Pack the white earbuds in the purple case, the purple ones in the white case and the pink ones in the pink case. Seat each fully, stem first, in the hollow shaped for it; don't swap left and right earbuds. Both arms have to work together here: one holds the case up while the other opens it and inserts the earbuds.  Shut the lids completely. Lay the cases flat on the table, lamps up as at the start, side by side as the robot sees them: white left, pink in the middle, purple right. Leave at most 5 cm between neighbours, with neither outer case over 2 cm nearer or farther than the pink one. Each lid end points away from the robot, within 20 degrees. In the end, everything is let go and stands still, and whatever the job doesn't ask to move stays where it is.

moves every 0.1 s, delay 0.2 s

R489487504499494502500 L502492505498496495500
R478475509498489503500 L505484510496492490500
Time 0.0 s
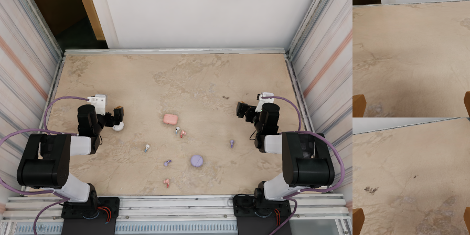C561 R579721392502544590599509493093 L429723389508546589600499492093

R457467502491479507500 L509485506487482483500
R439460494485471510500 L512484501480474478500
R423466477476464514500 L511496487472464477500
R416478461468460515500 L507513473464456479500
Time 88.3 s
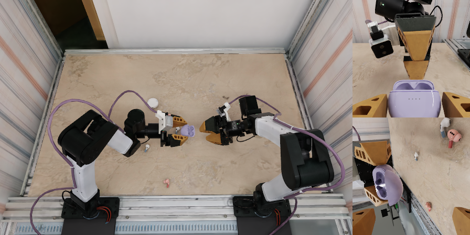C561 R525713353408539497539592498071 L511709354600506504504499400049

hold
hold
hold
hold
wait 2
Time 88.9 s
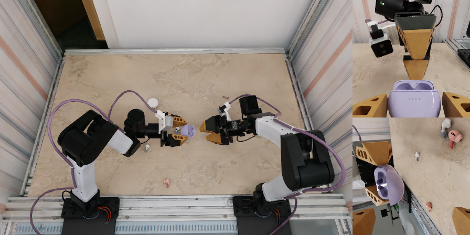C561 R525712353408539498539592499071 L511708354600506504504499400049

hold
L498486515504499501490
L497472530507498502490
R490498506496499495500 L486461549508498507490
R481496510491499491500 L475462559506498513490
R465502508481499480500 L466480562498500518490
R454517498470501471500 L464500559489502521490
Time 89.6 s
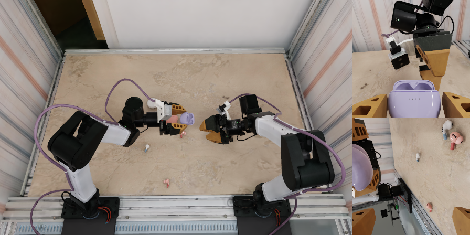C561 R524710354408539498539592499071 L509697365599506508508510401049

R449531485463505460500 L464508553484505519490
R450537477462510452500 L464511549481506516490
R454537468468515446500 L467516539480506512490
R459536462475518442500 L471517529480506508490
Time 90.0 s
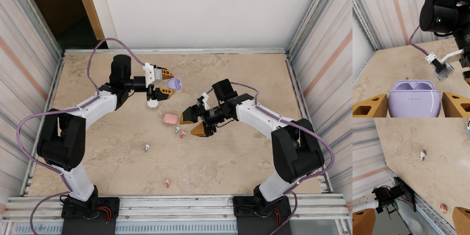C561 R505707355419557484559580487071 L497681390597519514511520403049

R463534457485521440500 L479518514481506504490
R467533457494524438500 L485517507483506502490
R470539480501523446495 L491523497483505501490
R474544503505522454495 L495528493483505500490
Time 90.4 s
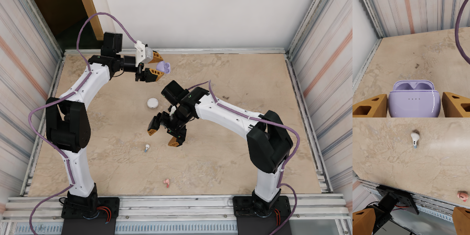C561 R482709343449583476585544471071 L488678404595528512508514401049

R491550526505518465491 L498527492485504499490
R506551540503514473491 L499524495487503498490
R517544532501508479491 L500519498489503498490
R517537526501505483491 L500518498490503497490
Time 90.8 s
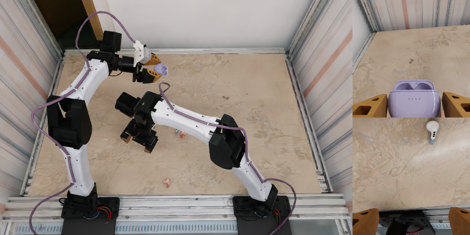C561 R463716342473595484590519460062 L486681403595532508506508401049

R521534513499503484491 L500517499490503497490
R523534502498502484491 L500516499491502497490
R522532498498501485491 L500514500492502498490
R521530499498501486491 L499507500495501499490
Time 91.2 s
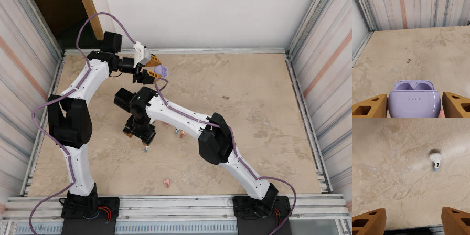C561 R463721349479597486589513455049 L486683402595531506505505400049

R520530499498501486491
R520530499498501487491 L500497500
R519529499499501487491 L500496500
R518529500499501487494 L500498500
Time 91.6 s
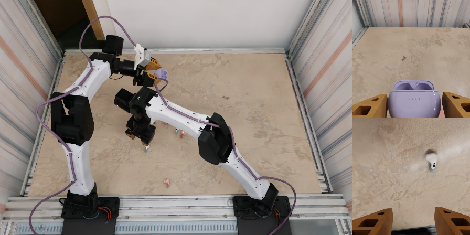C561 R464721349480597486589512455035 L486686402595530503504498400049

R516526500499501488500
R513519499499501492500
R508507499500500496500
R503499500
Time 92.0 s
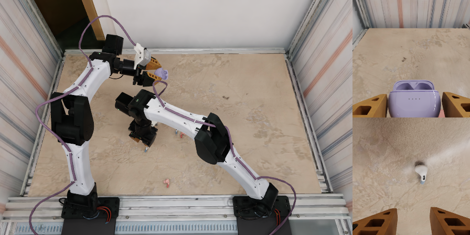C561 R467728349489598485589503455028 L486686402595530503504498400049

R498493502
R497493501
R497493501
R497493501
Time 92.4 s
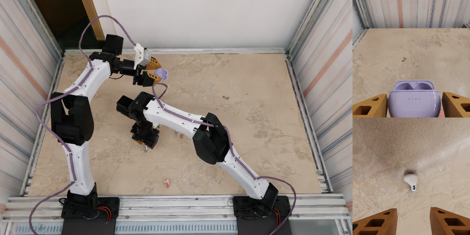C561 R469730349493599485589500455028 L486686402595530503504499400049

R497493501
R497493501
R497494501
R497494501
R497494501
R498494501
R499495500
R499496500
R499496500
R499497500
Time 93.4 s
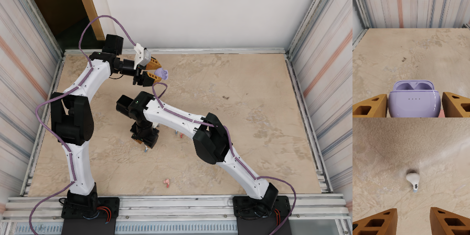C561 R469730349492599485589501455028 L486686402595530503504499400049

R499497500
R499497500
hold
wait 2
R503509505499502498500
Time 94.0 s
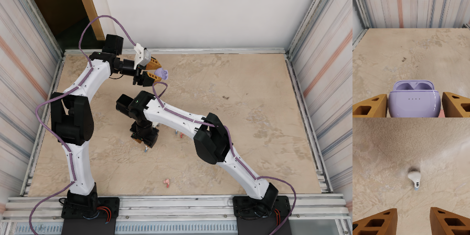C561 R469729349491599486589502455028 L486686402595530503504499400049

R505517510498503497500
R506525510498503496500
R507534508496503495500
R506541503496501494500
R504545499495500493500
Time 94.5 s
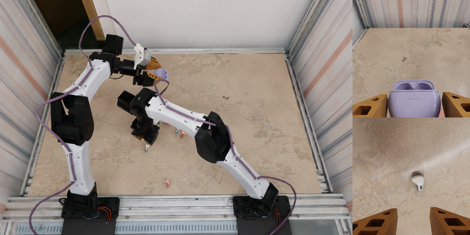C561 R469728352489599487588503453028 L486686402595530503504499400049

R503546498496500493500
R503544498496500493500
R502537498497500495500
R502533498497500495500
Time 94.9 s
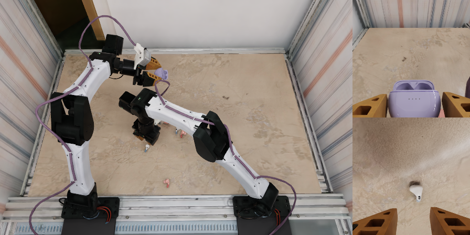C561 R470731353491599485588501452028 L486686402595530503504499400049

R501532498497500496500
R502532498497500495500
R502532498497500495500
R502532498497500495500
R502527498497500496500
